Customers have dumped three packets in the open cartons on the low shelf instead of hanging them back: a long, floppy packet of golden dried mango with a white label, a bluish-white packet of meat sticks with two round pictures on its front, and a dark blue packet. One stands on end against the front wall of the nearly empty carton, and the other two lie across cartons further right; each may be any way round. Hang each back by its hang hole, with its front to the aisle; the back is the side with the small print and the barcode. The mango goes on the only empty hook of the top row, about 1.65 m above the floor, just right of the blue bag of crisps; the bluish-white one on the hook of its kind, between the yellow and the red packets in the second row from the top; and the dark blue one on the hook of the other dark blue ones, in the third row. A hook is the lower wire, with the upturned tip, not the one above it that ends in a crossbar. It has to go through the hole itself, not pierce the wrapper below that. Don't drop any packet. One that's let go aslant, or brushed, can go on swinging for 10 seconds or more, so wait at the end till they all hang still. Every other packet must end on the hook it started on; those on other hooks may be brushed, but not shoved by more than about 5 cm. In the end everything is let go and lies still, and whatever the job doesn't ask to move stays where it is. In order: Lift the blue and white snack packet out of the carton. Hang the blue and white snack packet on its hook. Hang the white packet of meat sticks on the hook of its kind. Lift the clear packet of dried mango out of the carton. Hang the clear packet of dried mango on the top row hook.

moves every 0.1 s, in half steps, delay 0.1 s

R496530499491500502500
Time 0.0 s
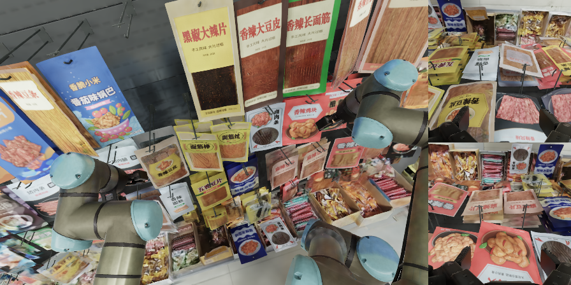C544 R578645398488587548403501474088 L399644356488587548403500475088

R486606490470502504500
R468710466439502504500
R450792424412502496500
R462706435435500495500
R462708398432496483500
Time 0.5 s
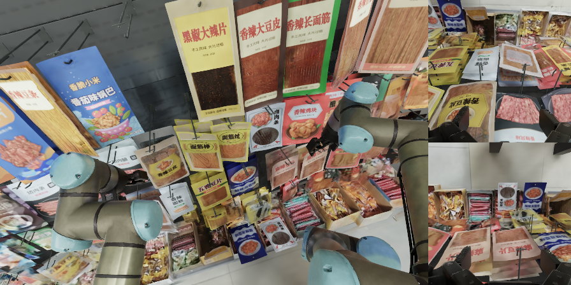C544 R572681390488598512403491477088 L399644356488587548403500475088

R468706360427490470500
R469686371435490472500
R490638371447486467500
R504606381459486468500
R506606375458484465500
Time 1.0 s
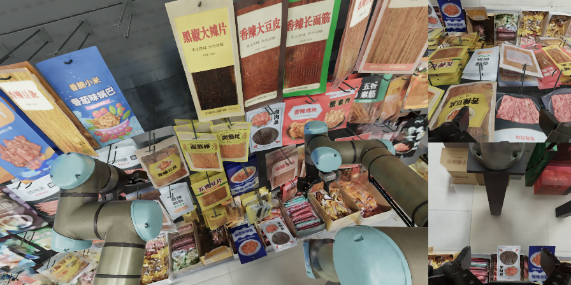C544 R566719364508594467404499473088 L399644356488587548403500475088

R507542444482492483500
R502510486495498495500
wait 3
R500502500500496500500
R498504499496490501500
R497510497489478501500
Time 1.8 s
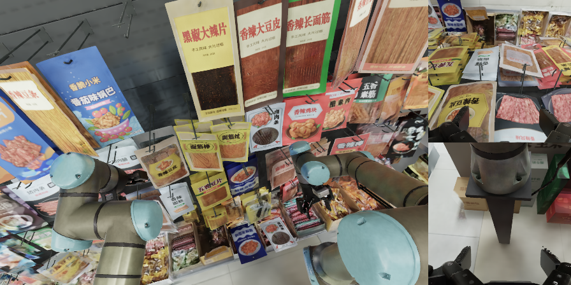C544 R567728353521587456406506467088 L399644356488587548403500475088

R495514495483466502500
R493520494477454500500
R490524493473444499500
R487532494467436499500
R485536494461428500500
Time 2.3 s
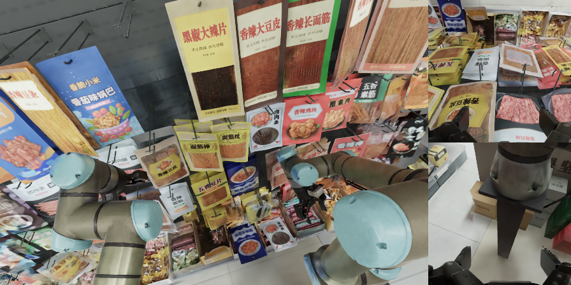C544 R565733351536580452421498439088 L399644356488587548403500475088

R485542496455420498500
R481546495449414496500
R477552494443408495500
R473558493438406491500
R472562490433402488500
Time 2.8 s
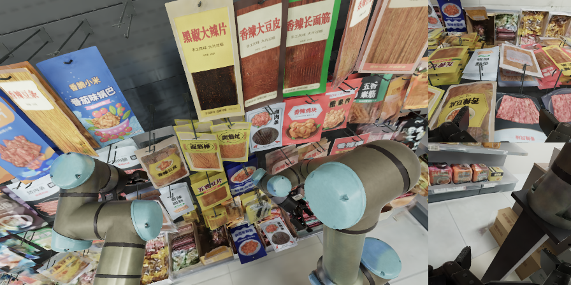C544 R561743350568560459473469409088 L399644356488587548403500475088

R469568491428402482500
R466572488425402477500
R463580485423402470500
R462584481423404464500
R463590477422406458500
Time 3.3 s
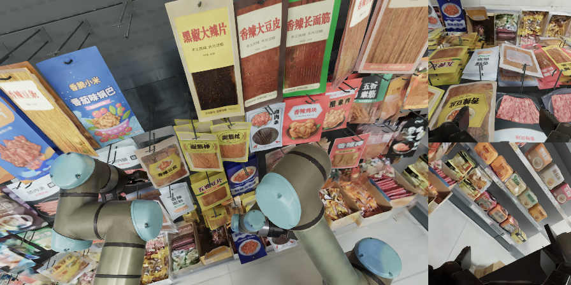C544 R554759347595532497525422443088 L399644356488587548403500475088

R466592474425410450500
R469594469426414444500
R472596465432418438500
R479596463438422433500
R485596463444426431500
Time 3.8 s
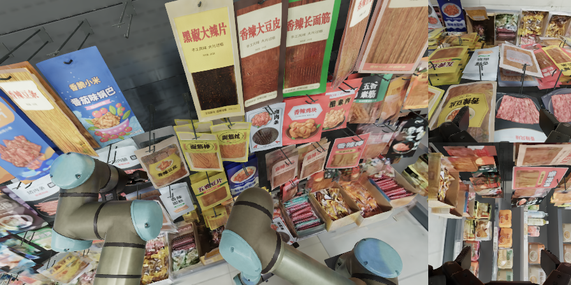C544 R547780340586506551502400509088 L399644356488587548403500475088

R494592463451432428500
R499590465460438429500
R505584468467444431500
R510578472473448434500
R513570475479454440500
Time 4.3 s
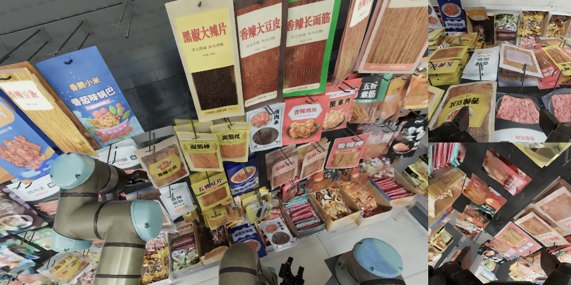C544 R546800332549492587441424527088 L399644356488587548403500475088

R514562481486460446500
R514552485490468454500
R513542489492474462500
R510530492495482472500
R505520495498488483500
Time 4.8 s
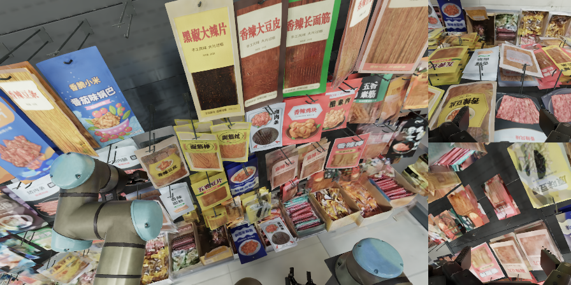C544 R550812328520489597412454513088 L399644356488587548403500475088

R502508499500494492500
hold
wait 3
R499502502
R495506505497500495500
R487512509494498490500
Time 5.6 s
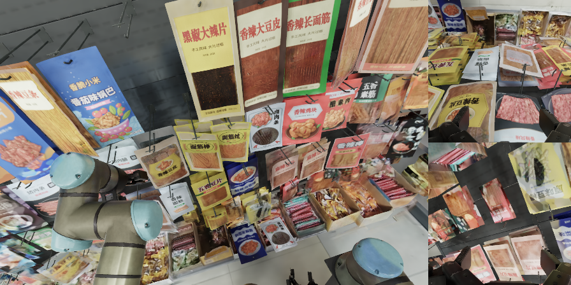C544 R550814328515488598409460509088 L399644356488587548403500475088

R480520513492496483500
R474526518492494477500
R469532523490494470500
R461538527489492466500
R458544530488490461500
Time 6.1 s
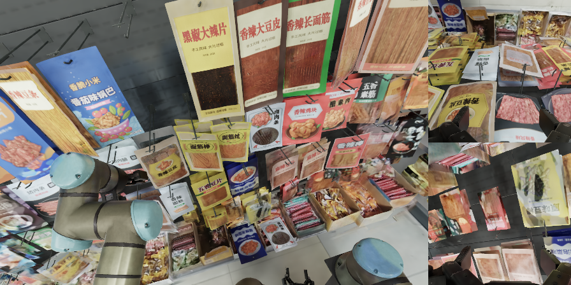C544 R545819332510493599403476508088 L399644356488587548403500475088

R454548531488488459500
R452552532488488455500
R449554534488486453500
R447558533487484449500
R445558533490480447500
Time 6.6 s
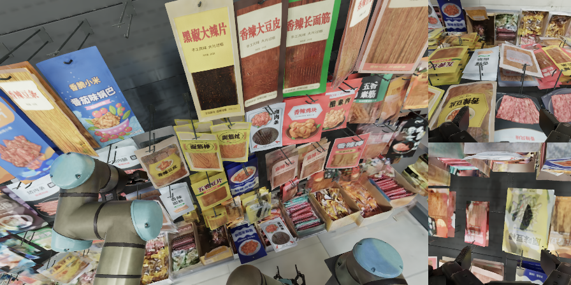C544 R535829338501500600400506501088 L399644356488587548403500475088

R445560533492478446500
R447560533495476445500
R448560531495476443500
R447558527499476444500
R447556525500474446500
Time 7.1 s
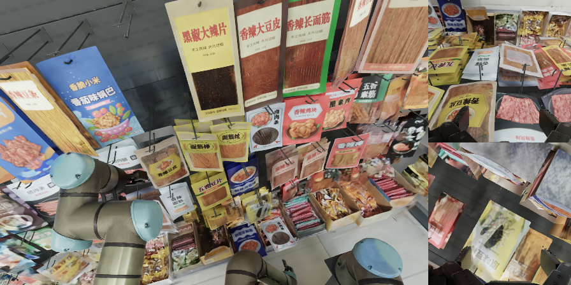C544 R522843346484510598416550481088 L399644356488587548403500475088

R450554522502474447500
R453552520504472449500
R456550517506472450500
R458548515509472453500
R461544514510472455500
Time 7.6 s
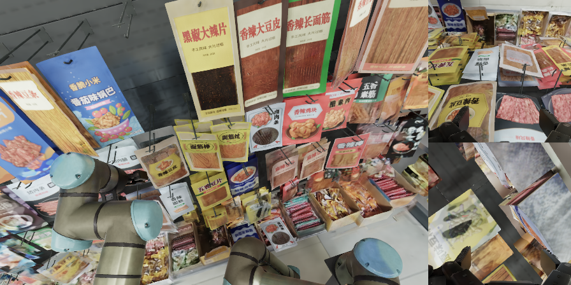C544 R511855351469517593448579468088 L399644356488587548403500475088

R464540511512472458500
R469534508511474460500
R470530504512476464500
R472528503513478468500
R477524502512480472500
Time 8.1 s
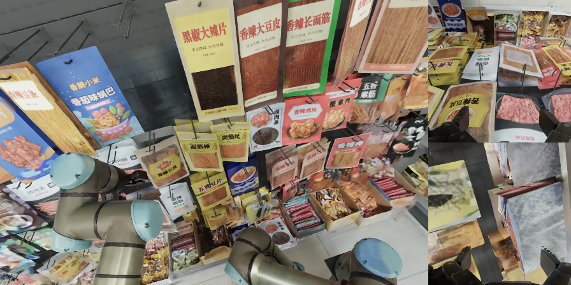C544 R504863352457521588480593468088 L399644356488587548403500475088

R481520503513482477500
R483516502510484480500
R485514500509488484500
R490510499506492487500
R496506501504496493500
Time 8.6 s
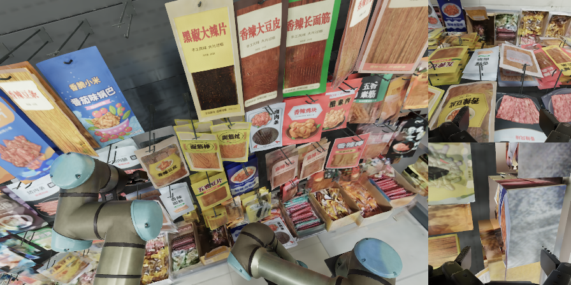C544 R500867352449523583502597475088 L399644356488587548403500475088

hold
hold
hold
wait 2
R480508526
R447522579
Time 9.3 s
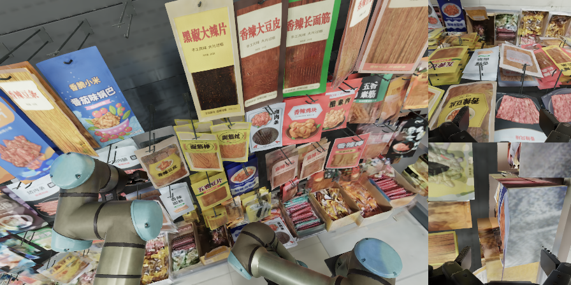C544 R499868353449523583505597477088 L399644356488587548403500475088

R436528603
R455514573
R485502523
R498498501
hold
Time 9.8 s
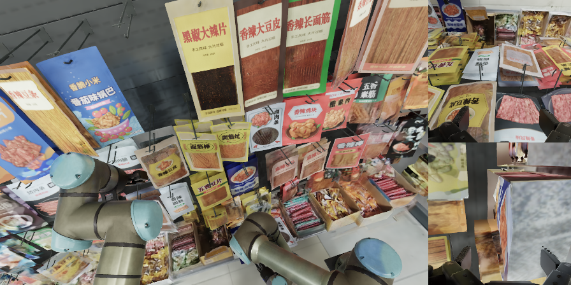C544 R491872366449523583505597477088 L399644356488587548403500475088

hold
R498498501502500501460
R498498501502500501460
R499498502500500500460
R502502499498498499460
R502500499500500500460
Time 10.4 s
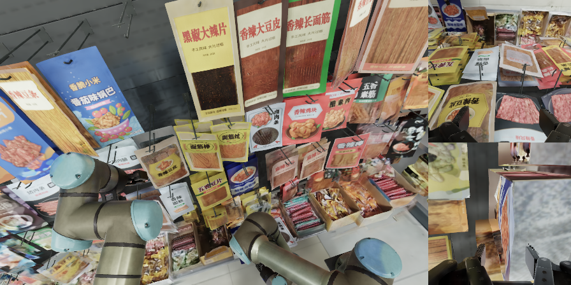C544 R491872366449522583505597477054 L399644356488587548403500475088

R498498501502500501460
R500500500500500500466
R500500500498498499482
R502500499500500500493
hold
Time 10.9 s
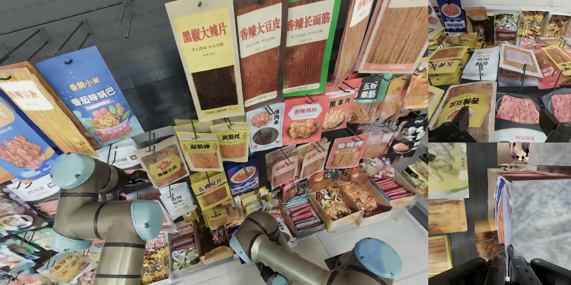C544 R491872366448523582505597477003 L399644356488587548403500475088

hold
hold
R503472480
R506444462
R508408440
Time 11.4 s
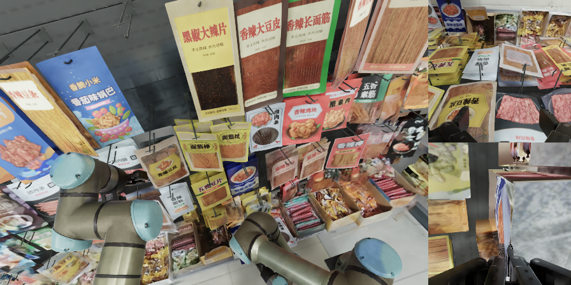C544 R492869364449522583505597477003 L399644356488587548403500475088

R509396438
R514388433
R514386433
R526392443494502507498
R536396452489506511498
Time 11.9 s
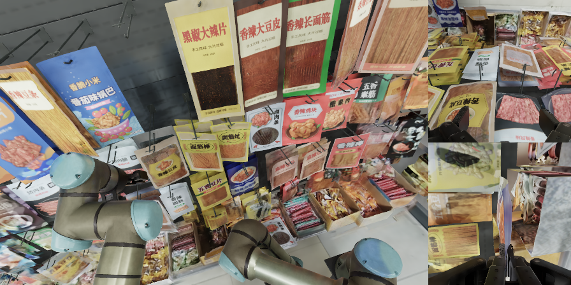C544 R495847349449523583505597477003 L399644356488587548403500475088

R558416477479516517498
R567430491476520520498
R576444504471526523498
R574446504472526526498
R563450505472526526498
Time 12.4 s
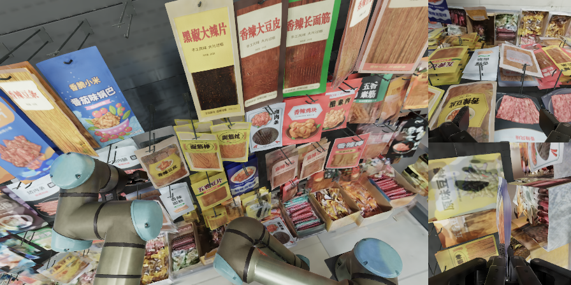C544 R509830345456530584488591461003 L399644356488587548403500475088

R558454508474526526498
R545460510473528524498
R538464513475528524498
R529468514475530524498
R529470516477530525498
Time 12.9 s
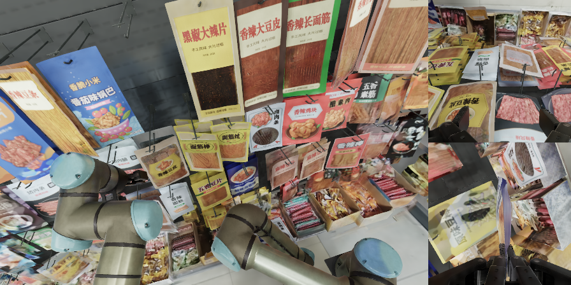C544 R521820347467541585462577448003 L399644356488587548403500475088

R522472518477530525498
R522472518479532523498
R517472519479532523498
R516470519479534523498
R515470521481534524498
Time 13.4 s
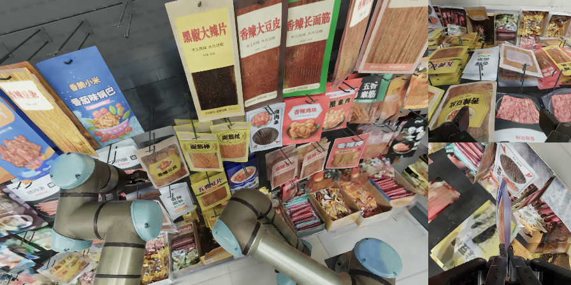C544 R526814351480551583437558449003 L399644356488587548403500475088

R513470520481534524498
R513468520483536522498
R513466520483536522498
R513464520486536521498
R514464523486536521498
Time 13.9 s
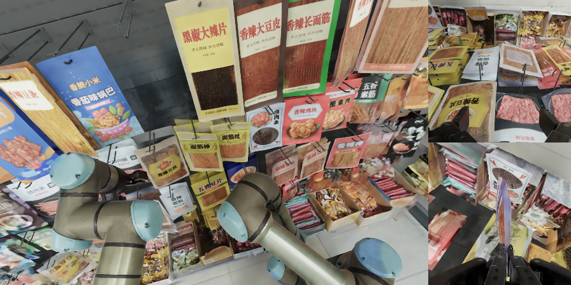C544 R529808355492561579416539462003 L399644356488587548403500475088

R515466521484536520498
R514468523484538520498
R517470521484538520498
R519470522484538520498
R521472520484536520498
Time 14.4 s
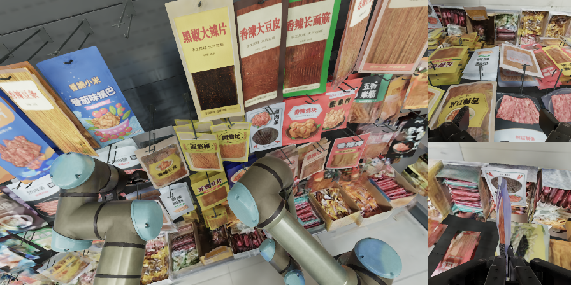C544 R533801359504570571403521485003 L399644356488587548403500475088

R521472520484536520498
R522476517484538519498
R525476515484538519498
R523478515484538519498
R523476515484536520498
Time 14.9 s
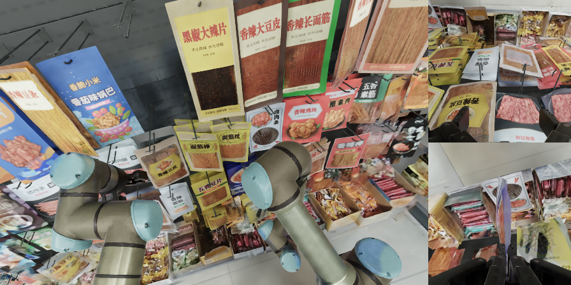C544 R539795363512580559401506512003 L399644356488587548403500475088

R522478510484538520498
R522476512484538520498
R523478508484538520498
R520476510484536520498
R518478509486536521498
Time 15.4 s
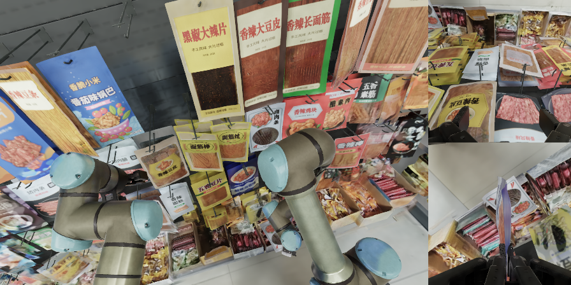C544 R544790365514589544408494540003 L399644356488587548403500475088

R519476507486536521498
R516476509488538522498
R516474509486538521498
R514474508486538521498
R513472512488536522498
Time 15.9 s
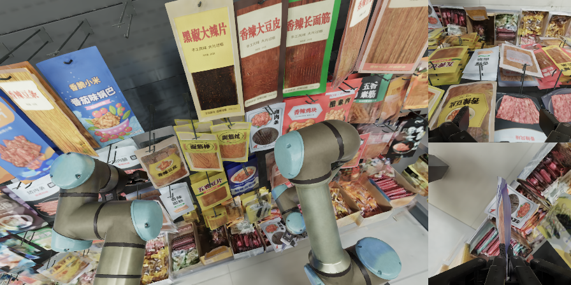C544 R548785366509595530425487565003 L399644356488587548403500475088

R511470511489536524498
R509470511489536524498
R509468511489536524498
R509468513490536522498
R510464517491538525498
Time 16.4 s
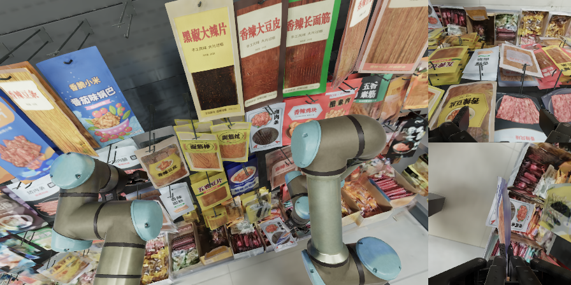C544 R550779368498598519450482585003 L399644356488587548403500475088

R509464519491538525498
R510466517494534523498
R508468517495530519498
R505480512497516512498
R501490504498508506498
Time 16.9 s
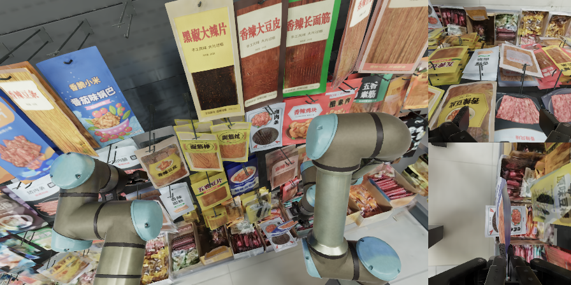C544 R552772371486598516477481595003 L399644356488587548403500475088

hold
hold
hold
L520524516497506497500
L579586551487520488500
